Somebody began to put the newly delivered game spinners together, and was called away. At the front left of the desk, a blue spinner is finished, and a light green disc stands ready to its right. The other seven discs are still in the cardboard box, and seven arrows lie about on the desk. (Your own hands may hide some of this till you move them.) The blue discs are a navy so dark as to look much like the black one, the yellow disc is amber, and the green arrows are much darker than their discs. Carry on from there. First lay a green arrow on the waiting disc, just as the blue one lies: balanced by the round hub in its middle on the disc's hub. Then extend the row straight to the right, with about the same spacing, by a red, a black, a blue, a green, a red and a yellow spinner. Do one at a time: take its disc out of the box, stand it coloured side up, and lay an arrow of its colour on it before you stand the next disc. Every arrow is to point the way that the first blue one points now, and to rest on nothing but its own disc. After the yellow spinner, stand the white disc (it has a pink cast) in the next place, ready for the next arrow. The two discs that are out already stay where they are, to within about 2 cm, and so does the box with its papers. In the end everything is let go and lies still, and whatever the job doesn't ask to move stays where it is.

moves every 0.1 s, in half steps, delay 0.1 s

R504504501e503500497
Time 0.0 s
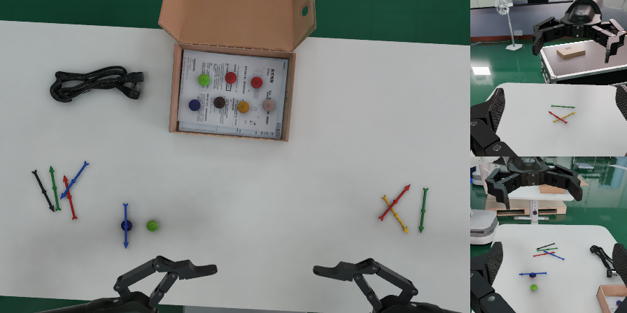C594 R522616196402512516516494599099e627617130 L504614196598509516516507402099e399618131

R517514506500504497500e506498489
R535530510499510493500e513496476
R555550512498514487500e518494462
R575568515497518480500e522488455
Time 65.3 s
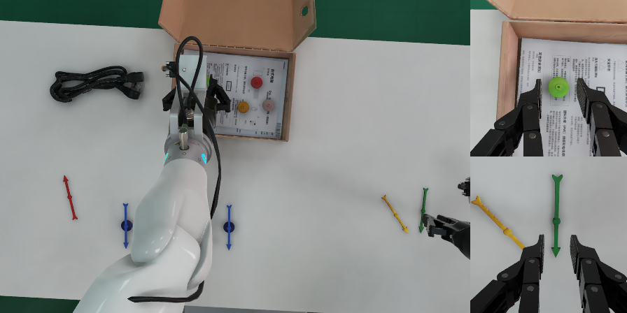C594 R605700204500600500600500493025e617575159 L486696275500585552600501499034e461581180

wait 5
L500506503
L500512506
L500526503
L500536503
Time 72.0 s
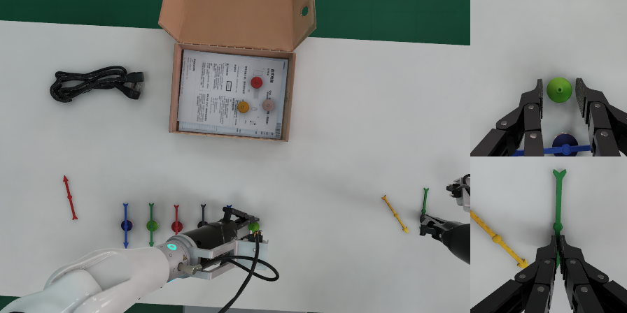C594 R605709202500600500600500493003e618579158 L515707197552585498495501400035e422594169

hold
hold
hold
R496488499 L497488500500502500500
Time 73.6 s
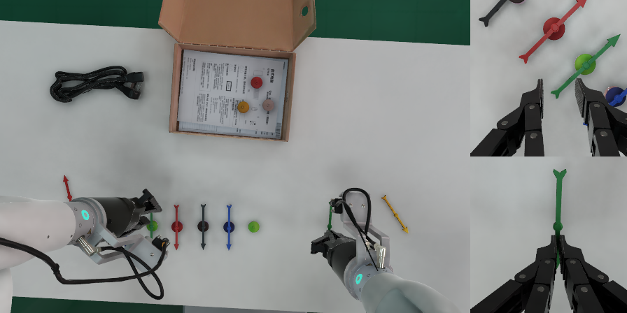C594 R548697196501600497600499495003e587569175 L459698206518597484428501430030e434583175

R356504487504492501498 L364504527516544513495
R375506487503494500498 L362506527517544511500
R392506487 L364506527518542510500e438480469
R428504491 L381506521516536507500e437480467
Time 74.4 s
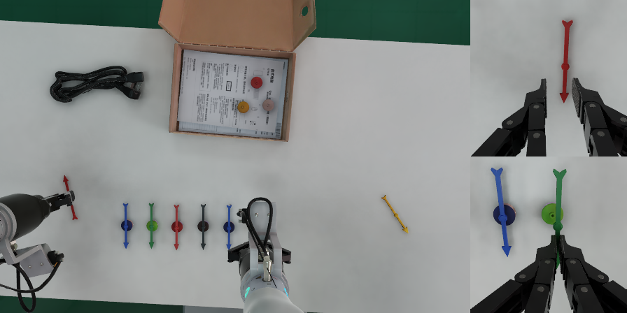C594 R514699193500600500600500499003e558571179 L414700214500600500402500479025e417579167

L493498501
hold
hold
L504500501
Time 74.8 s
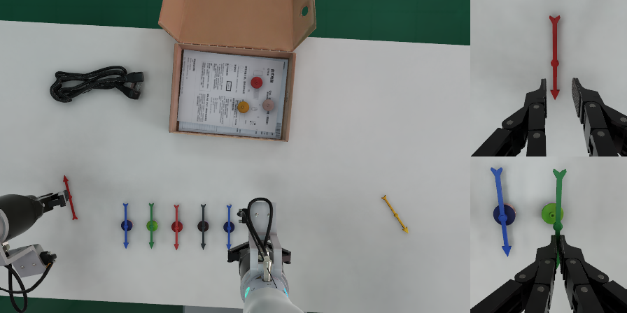C594 R514699193500600500600500498003e558571179 L413700214500600501402500479025e416579166

L504500501
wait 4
R499504501500498500498
R496508501
R494518503
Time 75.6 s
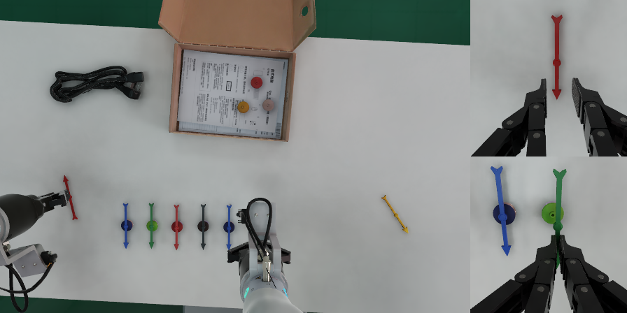C594 R514699192500600500600500499003e558572179 L413700214500600501402500479025e416579166

R494524503499498501498
R496524501
R497522503
R499514504
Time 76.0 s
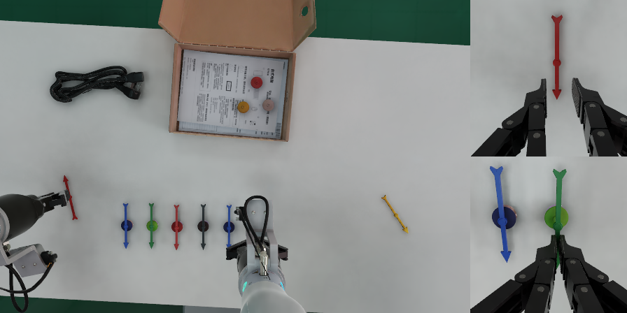C594 R513704192500600499600500500003e557575179 L413700214500600501402501479025e416579166

R500510503
R500504503
Re494494500
Re494492500
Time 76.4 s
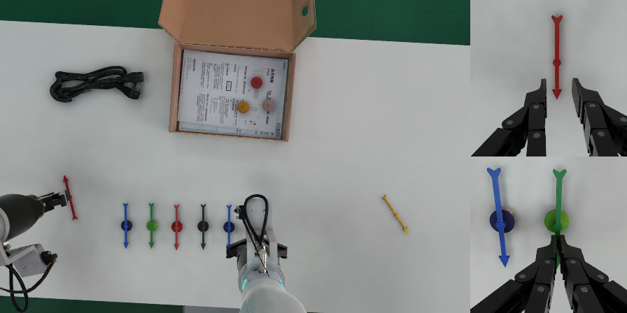C594 R513705193500600499600500500003e557576179 L413700214500600501402501479025e416579166

hold
hold
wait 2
R499500501500500500514
R499500501500500500508
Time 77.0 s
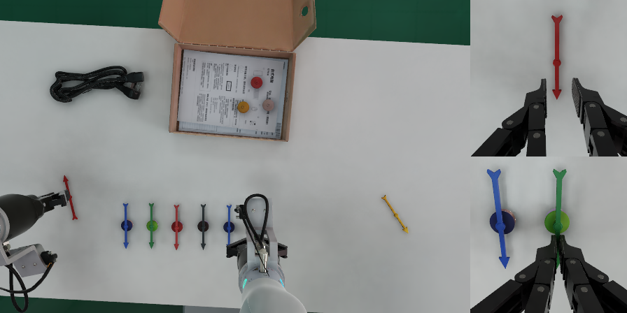C594 R513705193500600499600500501005e556575179 L413700214500600501402501479025e416579166

R499500501500502500519
R501500501500500500513
R501488504501500499510
R500476508
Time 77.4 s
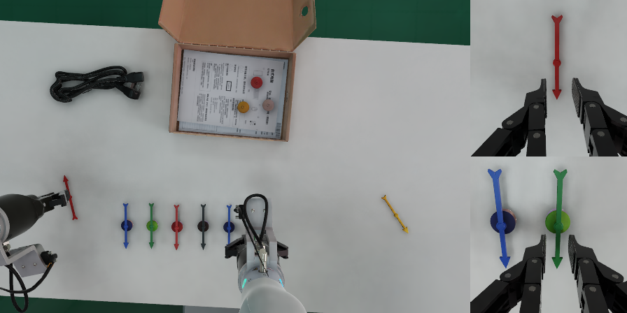C594 R513704193500600499600500500024e556574179 L413700214500600501402501479025e416579166

R500458537508496500500
R501448562513494501500
R502450598521490501500
R504458619527490501500
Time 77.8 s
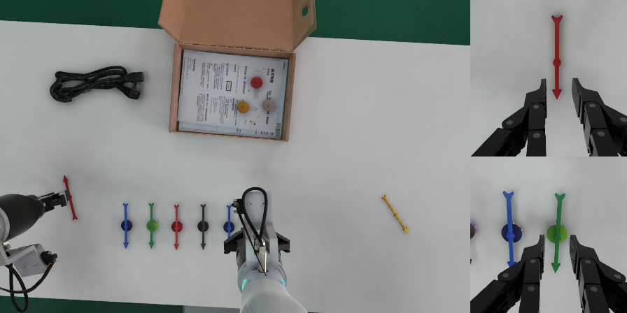C594 R513697201500600505600500504024e557570178 L413700214500600501402501479025e416579166

R503470629528488503500
R504476630528488503500
R504486630528490503508
R503490629527488504508
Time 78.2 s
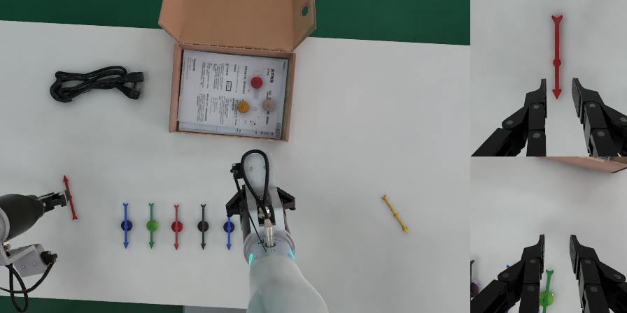C594 R513690230496596527599500514027e559568178 L413700214500600501402501479025e416579166

R504498627527488504509
R507502627527490504505
R505510623526488505500
R504514622526488508500
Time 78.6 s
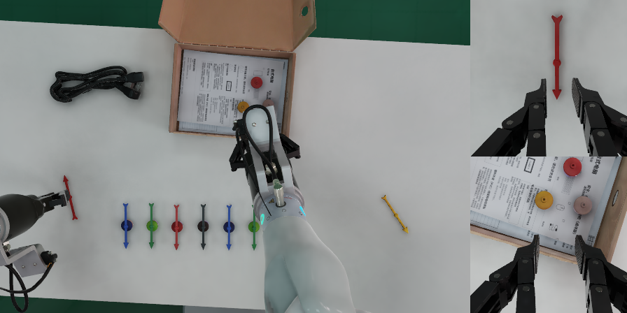C594 R513690256490589544597500524035e561574179 L413700214500600501402501479025e416579166

R507524602521492507500
R506530582517494506500
R502530547509496503500
R502528521504498501500
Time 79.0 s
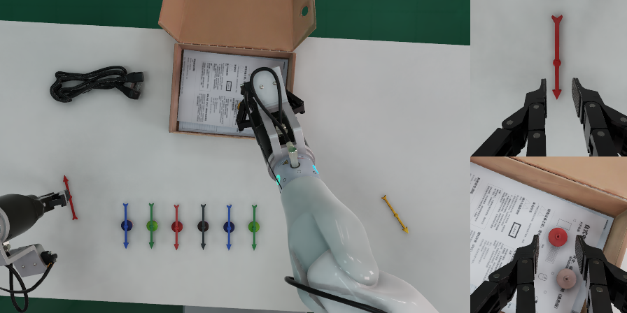C594 R514694273484582554596499529035e563583180 L413700214500600501402501479025e416579166

R496516504
R497508500
hold
hold
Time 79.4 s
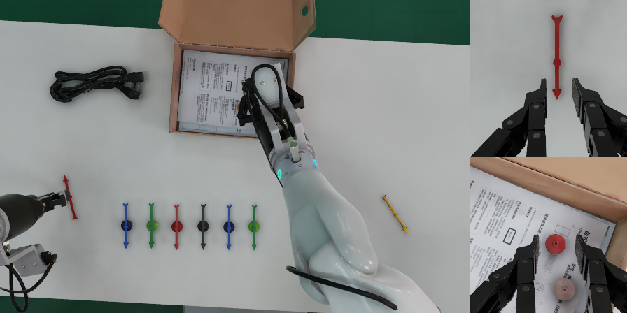C594 R514696274484582555596500529035e562587179 L413700214500600501402501479025e416579166

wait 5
R499502501500506500500
R497506506501512501500
R496522504503516500500
R496538504501518499500
R492542500500510497500
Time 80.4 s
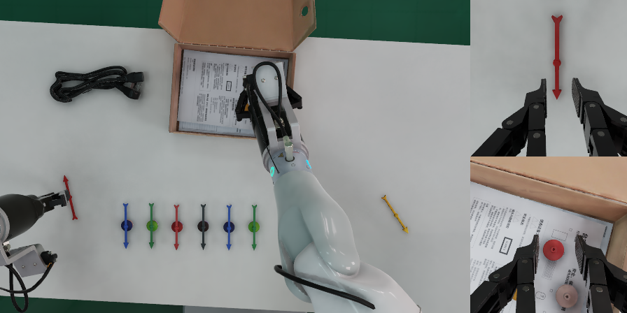C594 R514699276489581558598500518035e557589179 L413700214500600501402501479025e416579166

R491540494500506500500
R497528494
R501516499
R501506501
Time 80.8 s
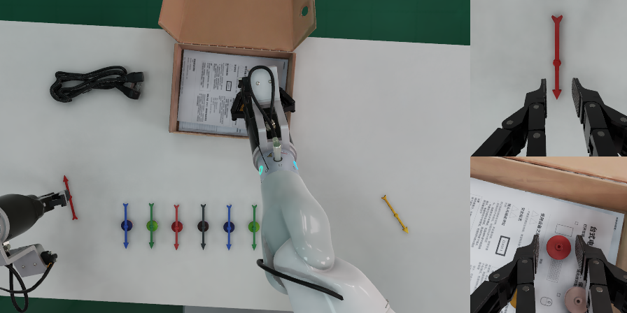C594 R513705275491581558599500515035e553594177 L413700214500600501402501479025e416579166

hold
hold
hold
hold
R500500500499500499465
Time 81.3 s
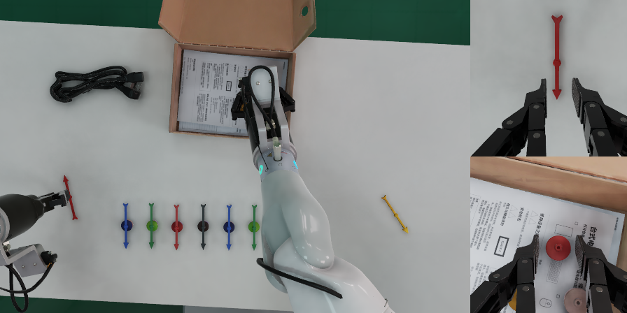C594 R513705275491581558599500515035e552595177 L413700214500600501402501479025e416579166

R500500500499500499465
R497502497499500501477
R500502497500500500479
R503500500500500500479
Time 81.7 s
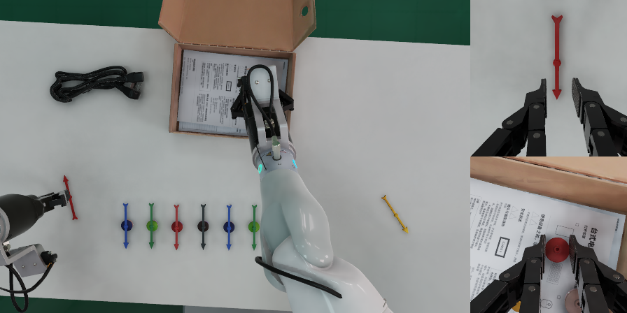C594 R513705276491581558599500515023e552595177 L413700214500600501402501479025e416579166

R500500500500498500479
R501486499
R503474497
R507448484501484499490
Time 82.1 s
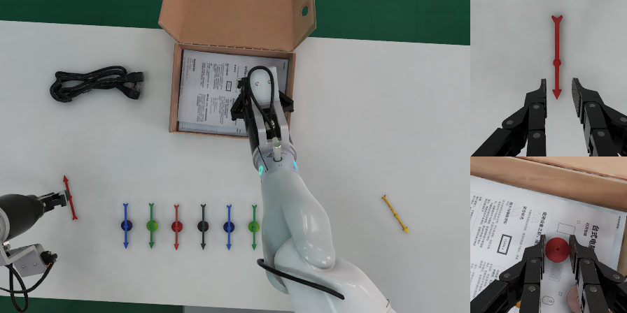C594 R512704275490581557599501516023e555593178 L413700214500600501402501479025e416579166

R511432472501472499490
R526430456503456500490
R531440440503446500490
R537462422501442501490
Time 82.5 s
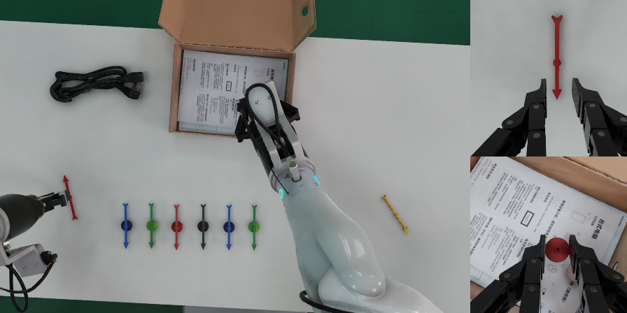C594 R512693263474582551588499547023e574581178 L413700214500600501402501479025e416579166

R533474418500442503490
R530486406499440504490
R524494389497434506490e617560449
R529506365496424504490e603572447
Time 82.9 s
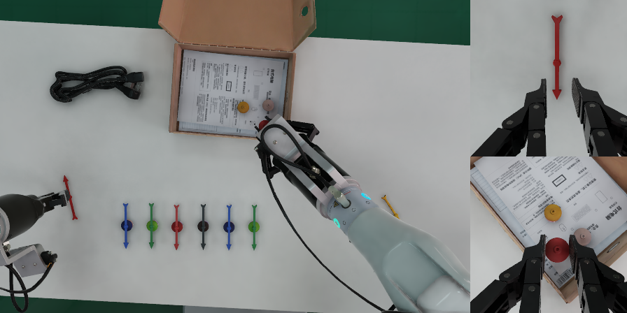C594 R516690248457582539564497576023e595581173 L413700214500600501402501479025e416579166

R530512350496418504490e580572453
R530518333496414507490e562566457
R527524322496414507490e544558464
R525536317496428507490e546550461
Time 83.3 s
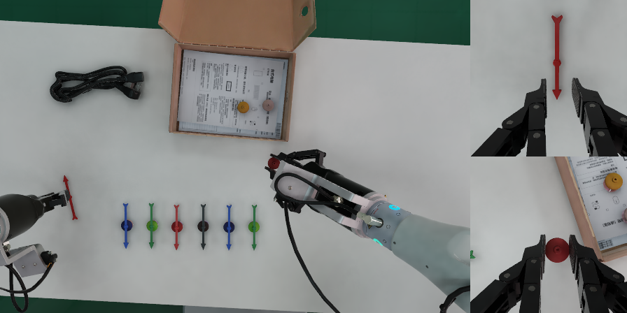C594 R521693226446582516525497597023e606590167 L413700214500600501402501479025e416579166

R525546326494448506490e549542456
R527552378493480501490
R521544428
R514538460
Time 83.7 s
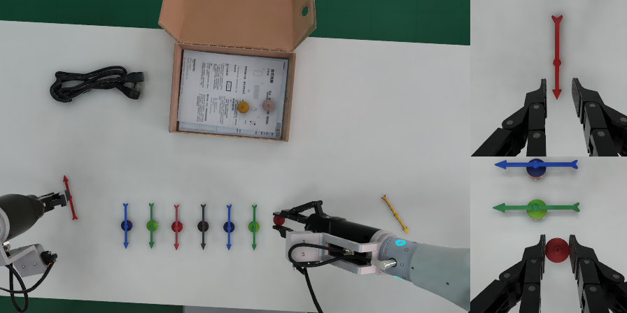C594 R524701200441581501501500600023e613597160 L413700214500600501402501479025e416579166

R512534473
R506522491
R504516496
R503508500
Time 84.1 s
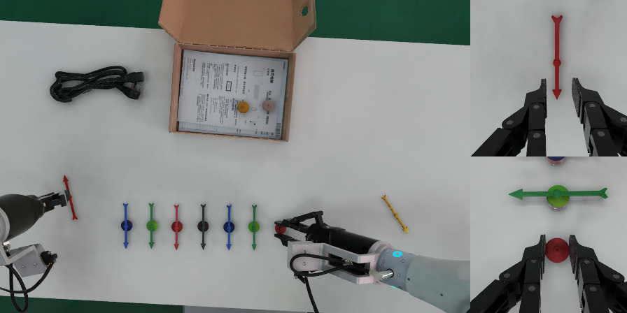C594 R526706196441581501502501600023e616599157 L413700214500600501402501479025e416579166

R503504503
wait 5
L499504504
L499510507
L501524507
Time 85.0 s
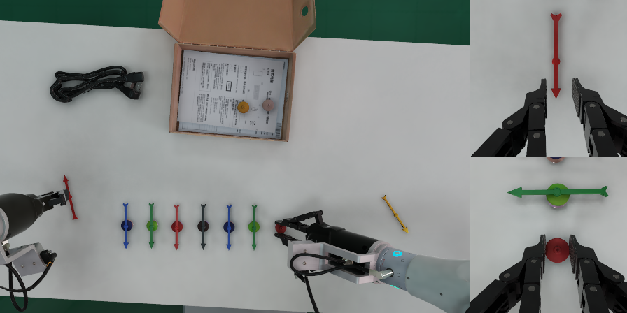C594 R526706197441581501502500600023e616600157 L413701215500600501402500479025e417581167

L503536506
L501538504
L501534501
L503522500
